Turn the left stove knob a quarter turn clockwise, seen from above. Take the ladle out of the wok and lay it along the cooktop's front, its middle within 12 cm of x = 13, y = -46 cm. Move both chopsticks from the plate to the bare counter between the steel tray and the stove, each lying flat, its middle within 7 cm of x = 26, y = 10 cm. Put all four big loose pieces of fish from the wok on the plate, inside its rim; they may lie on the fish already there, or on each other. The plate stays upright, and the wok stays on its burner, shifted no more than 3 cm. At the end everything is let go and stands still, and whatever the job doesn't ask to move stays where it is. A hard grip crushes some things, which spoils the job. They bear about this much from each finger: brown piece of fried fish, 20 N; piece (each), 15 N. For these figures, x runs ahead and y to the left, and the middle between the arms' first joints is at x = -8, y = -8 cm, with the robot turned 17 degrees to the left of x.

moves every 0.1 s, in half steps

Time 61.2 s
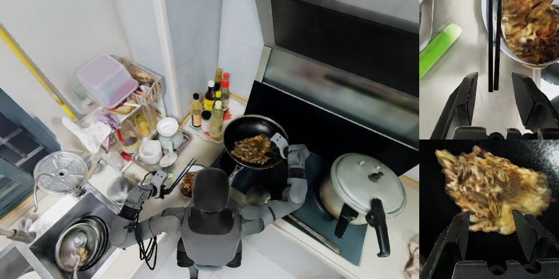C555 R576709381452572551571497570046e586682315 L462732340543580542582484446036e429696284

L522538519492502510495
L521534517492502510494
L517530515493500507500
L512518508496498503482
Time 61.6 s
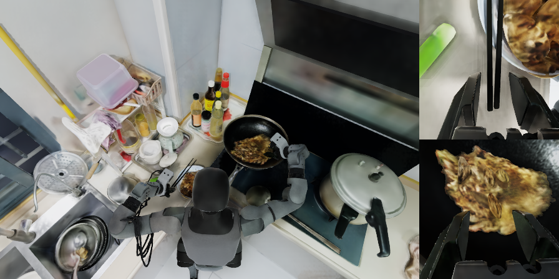C555 R576709381452572551571497570046e586682315 L465738343539584537582486445027e428693290

L505508503500498500484
L502500502502500500490
hold
hold
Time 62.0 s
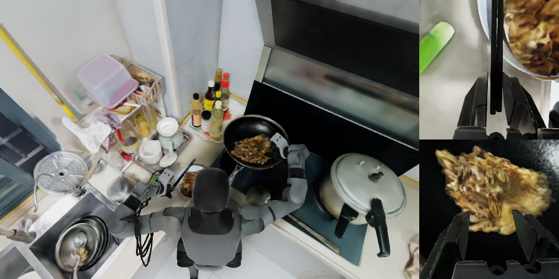C555 R576709381452572551571497570046e586682315 L466739343539584537583486446014e428693291

L499498504
hold
L498500502502500500486
L498500500500500500486
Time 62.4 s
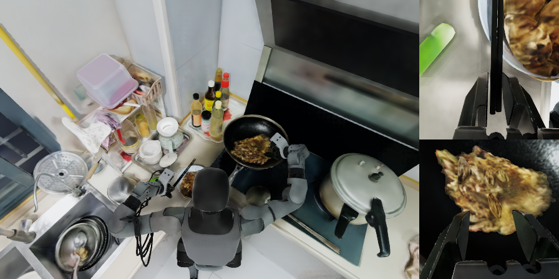C555 R576709381452572551571497570046e586682315 L466739343539584538583486446014e428693291

L498500500500500500487
L500500500500500500487
L502500500500500500487
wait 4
L500480502502500500490
L501458506504502497490
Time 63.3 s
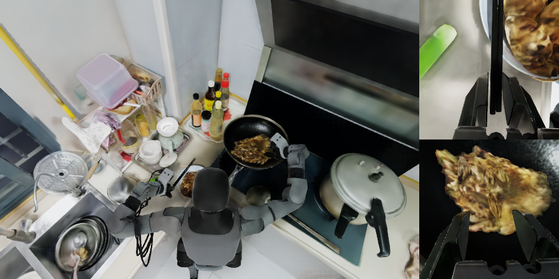C555 R576709381452572551571497570046e586682315 L465737344539584538583487445013e428694291

L507444527518508485490
L512442547532514474490
L515468575547520467490
L518494592553526464490
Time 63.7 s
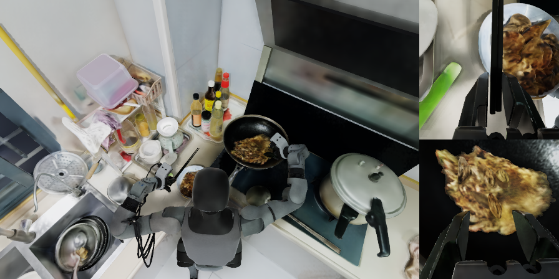C555 R576709381452572551571497570046e586682315 L468729352556567549575485435013e428697292

L527516599549532477490
L535528595541534493490
L543530584526532520490
L543534574515528538490
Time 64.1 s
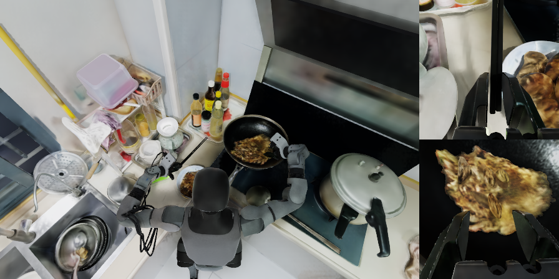C555 R576709381452572551571497570046e586682315 L475729371568551553560503420013e430702304

L541536560501520555490
L536542553495512562490
L533550549487506565490
L527554550485502564490
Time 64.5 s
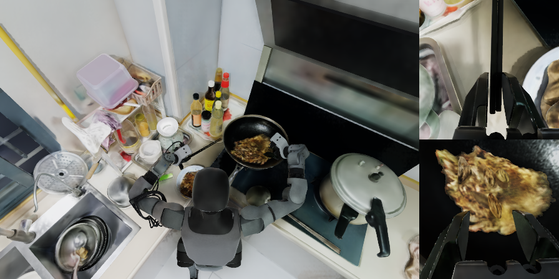C555 R576709381452572551571497570046e586682315 L485732382554570547547522414013e437703323

L515568540485498551490
L503578530487496541490
L495568519494496523490
L498546514500498512490
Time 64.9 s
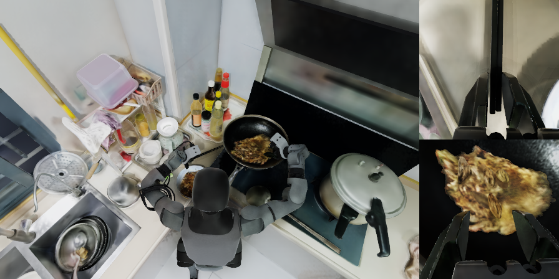C555 R576709381452572551571497570046e586682315 L487745386537584541543524413013e446704333

L498518513505500505490
L506500509
L503492508
L505492507
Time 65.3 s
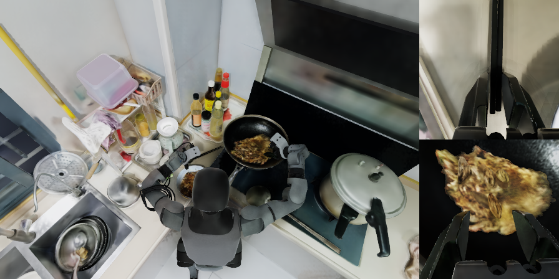C555 R576709381452572551571497570046e586682315 L486747386535584542543525413013e446705333

L505490507
L505490505
L505492503
L505492503
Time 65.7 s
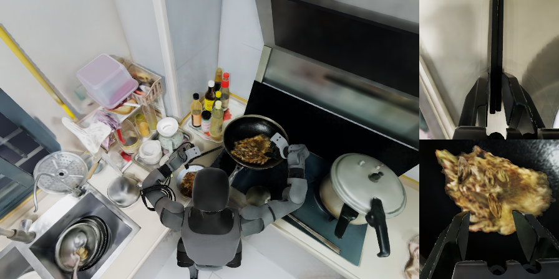C555 R576709381452572551571497570046e586682315 L487747387535584542542526413013e447705333

L503492504
L503494504
hold
hold
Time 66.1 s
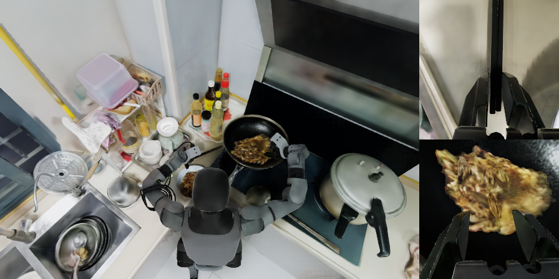C555 R576709381452572551571497570046e586682315 L487746387535583542542526413013e447705333

hold
hold
R489502504498498498500 L500500500500500500515
R477506508495498497500 L500500500500500500515
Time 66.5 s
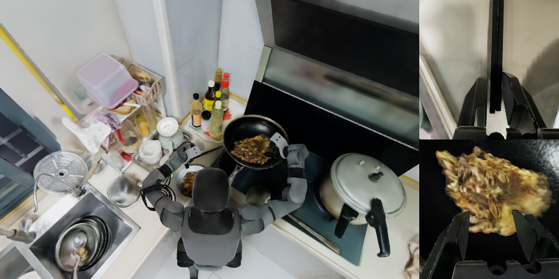C555 R575709381452572550571498571046e585682316 L487746387535583543542526413020e447705333

R468510512493498495500 L500500500500500500513
R464512512491496493500
R458514513490496492500 L500482500
R456518516490496488500 L498462500
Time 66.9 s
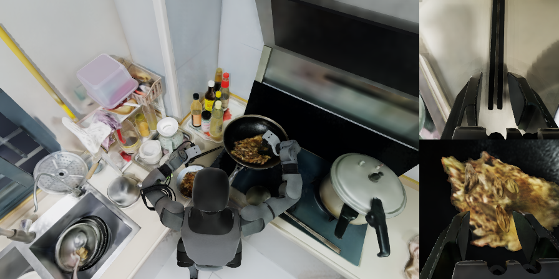C555 R568710384453576546568498573046e583682320 L487744388536583543542527413027e447704334

R452520516489496486496 L492432503501500494500
R450520519489494486500 L487414506500498490500
R452520516489494484500 L480394514501498484500
R454520516489494482500 L473382519502496479500
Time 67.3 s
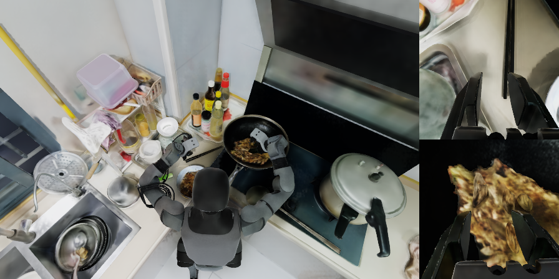C555 R557713387457582539564497577043e578682326 L485727390540579546544527414027e445697334

R464518512488494480500e467484530 L455384524504492477500
R469518509490494479500e470482526 L450390527506492475500
R478520504491494483500 L445410522506490479500
R478522502491492485500 L441424521509488482500
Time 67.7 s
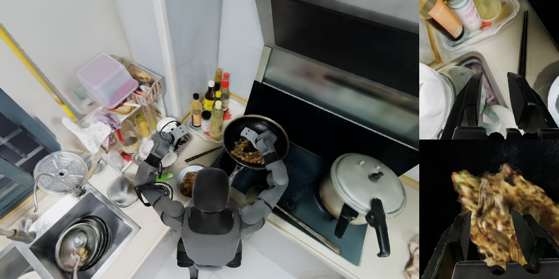C555 R551717389465588533560494580043e572680331 L477708395548571551551524418027e443689333

R480516501492492487500 L439446513508486490500
R482514503492492489500 L444458508507488495500
R492508501495496493500 L464478502504492497500
L482492501
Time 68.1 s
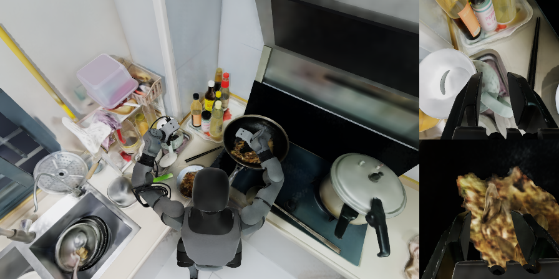C555 R548719389468591527556495583043e569680333 L469701396548567557557526422027e441687331

L494500501
L494502501
R500496502 L494502499
L496502499
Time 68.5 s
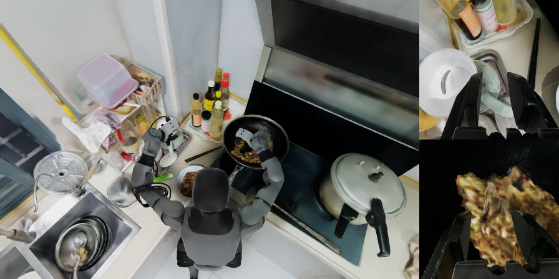C555 R549719389468591528556494583043e569680333 L469701396548567557557526422027e441687331

hold
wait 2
R499518504
R495534507
R493548509
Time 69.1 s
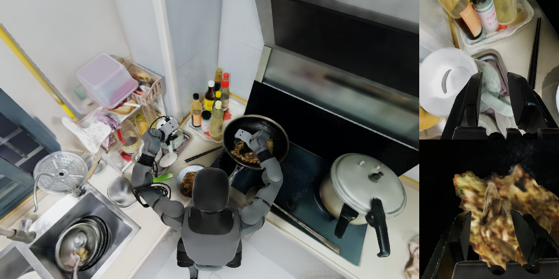C555 R548723389469591527556495583043e568682334 L469701396547567557558526422027e441687331

R493548509
R493542507
R493534505
R494520503500498502495
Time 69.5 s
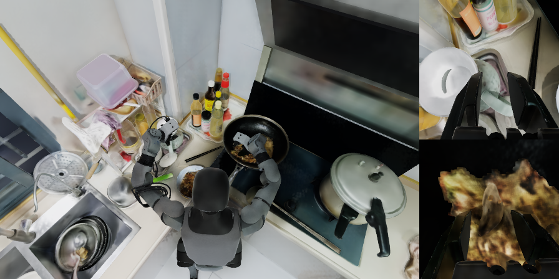C555 R548730390470591527556494583042e568685335 L469701396547567557558526422027e441687331

R496510501500498502495
R498504500500500502494
R498502498500500502494
R500502498500500502494
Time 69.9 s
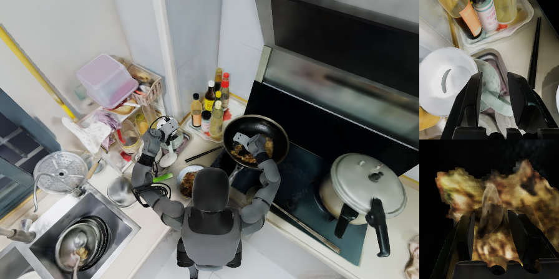C555 R548730391470591528556494583034e568686335 L469701396547567557558526422027e441687331

R498502498500500502494
R500500500500500502494
R500500500500500502494
R500500500500500500494
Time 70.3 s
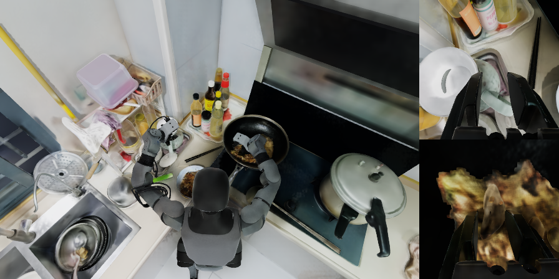C555 R547730391469591528556494583027e568686334 L469701396547567557558526422027e441687331

R500500500500500500494
R500500500500500500494
R500500500500500500494
R500500500500500500495
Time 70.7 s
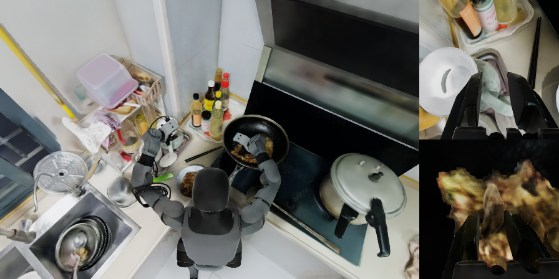C555 R547730391469591528556494583024e568686334 L469701396547567557558526422027e441687331

R500500500500500500507
hold
hold
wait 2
R498476500
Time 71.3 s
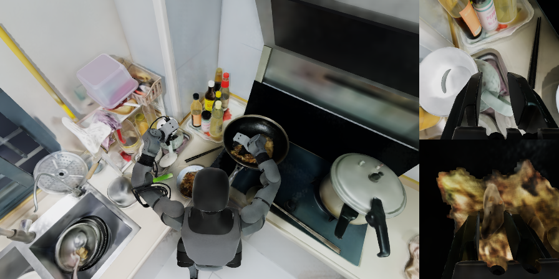C555 R547730391469591528556494583024e568685334 L469701396547567557558526422027e441687331

R494452501502498502500
R478418502507494503500
R466402502511492506500
R435396497514480510500
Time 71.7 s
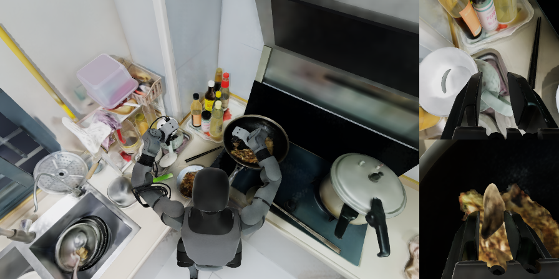C555 R542715391464588531552491585024e567679335 L469701396547567557558526422027e441687331

R415398492516472511500
R388428473516452509500
R374458455511440504500
R375508435503428495500
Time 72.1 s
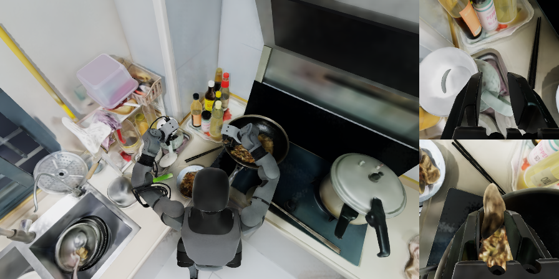C555 R524705386453584526528486595024e563675336 L469701396547567557558526422027e441687331

R381536425500424488500
R394564419499426480500
R402576416498428476500e460510517
R407578419497434474500e446508518
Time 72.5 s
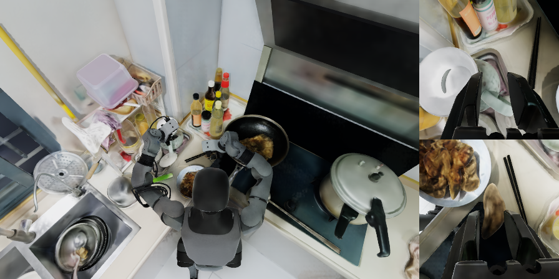C555 R505715371456590504483488598024e556678339 L469701396547567557558526422027e441687331

R405578421496438476500
R401566434493450481500
R406552447493462485500
R428550474494480491500
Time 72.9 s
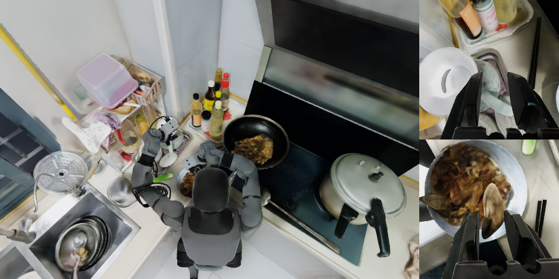C555 R487727357467593486452496588024e542681341 L469701396547567557558526422027e441687331

R451558488495490495500
R476556502
R489552504
R499530506
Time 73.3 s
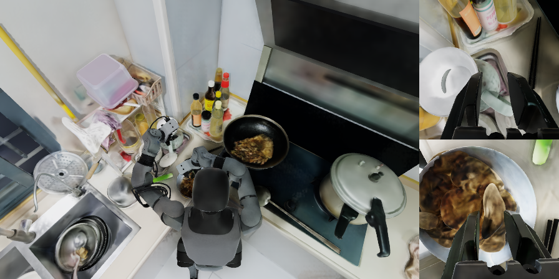C555 R483736355469593483450499587024e536686340 L469701396547567557558526422027e441687331

R499514504
R499504504
hold
hold
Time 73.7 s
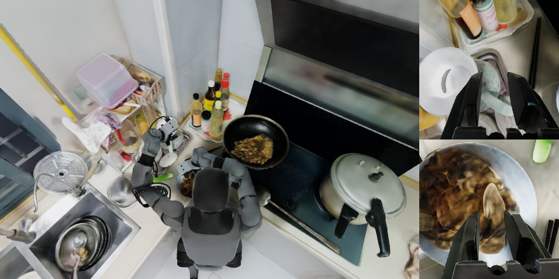C555 R483737356469594484450499587024e535687340 L469701396547567557558526422027e441687331

hold
hold
R500500500500500500514
R500500500500500500512
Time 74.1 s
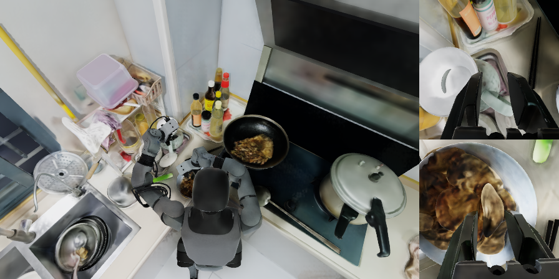C555 R483737356469594484450498587032e535687340 L469701396547567557558526422027e441687331

R500500500500500500507
hold
hold
hold
R505478503500502502500
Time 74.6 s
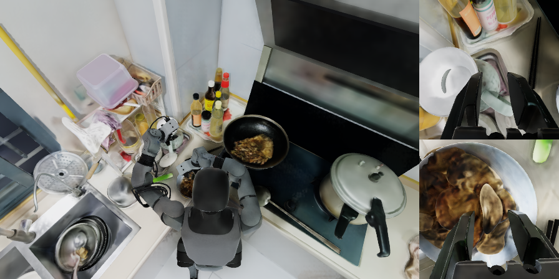C555 R483737356469594484450498587035e536686340 L469701396547567557558526422027e441687331

R507454507500504502500
R522426521501514508500
R534414531502522512500
R560410551503536518500
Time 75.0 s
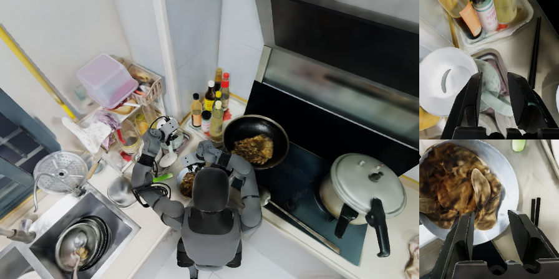C555 R488726363464593491460494592035e542681341 L469701396547567557558526422027e441687331

R569412559503542520500
R583420567504550522500
R587426566504550522500
R597434564504552522500
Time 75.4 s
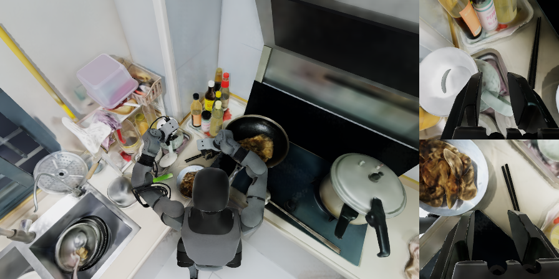C555 R504712376453588506490488599035e554676339 L469701396547567557558526422027e441687331

R602442563501554520500
R612454558499556518500e551478477
R617462553497554517500e543480476
R627480539496552513500
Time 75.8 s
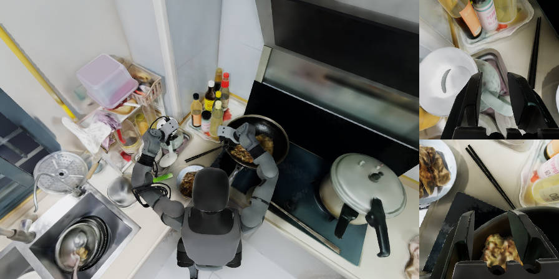C555 R524705387450583523525488596035e563673335 L469701396547567557558526422027e441687331

R631494528493548509500
R635512515493546505505
R633526507492542501505
R628538498493536497500
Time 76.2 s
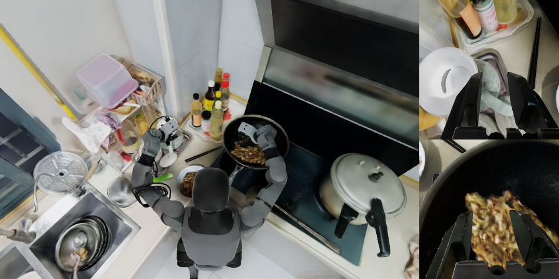C555 R548707390455583533551493586040e570674331 L469701396547567557558526422027e441687331

R621542493493530495500
R604542490495524495500
R591540488495520495500
R573534489497516494500
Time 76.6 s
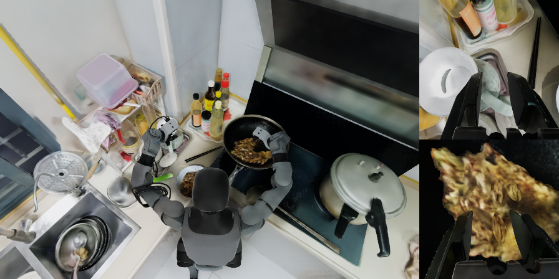C555 R566715389463586535563495578040e575678328 L469701396547567557558526422027e441687331

R563530491497514492500
R540516495499508494500
R520506497
R508500499
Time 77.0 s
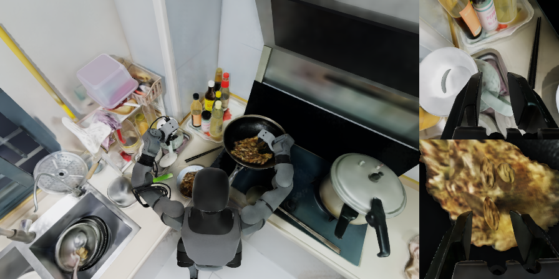C555 R572718388466587536566494575040e576679327 L469701396547567557558526422027e441687331

R506500499
hold
hold
hold
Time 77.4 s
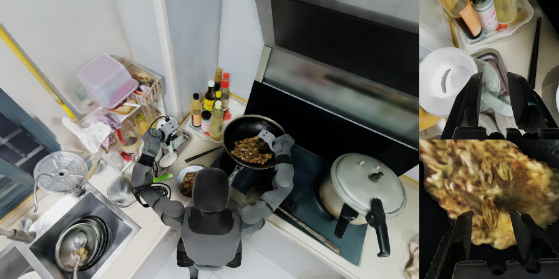C555 R572718388467587536566494575040e576679327 L469701396547567557558526422027e441687331

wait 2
R502516500
R504532501
R500546502
R497546507501500504500
